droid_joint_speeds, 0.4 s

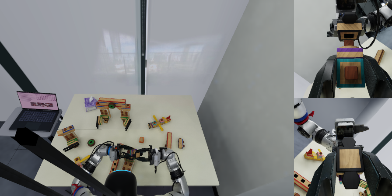R joints -31 -45 5 -13 45 -16 67, 225 -46 260, -4 99 14, 77 -6 64, 31. L joints -49 47 -30 0 -39 -25 -58, 251 -14 234, -11 -99 7, -75 4 -66, 31. Camera -62 -68 1000, 68 -4 -73, -3 -100 2

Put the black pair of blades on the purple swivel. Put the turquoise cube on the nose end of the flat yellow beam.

[-0.01, 0.00, 0.00, 0.01, 0.00, 0.00, 0.00, 1.00, 0.00, 0.00, 0.00, 0.00, 0.00, 0.00, 0.00, 1.00]
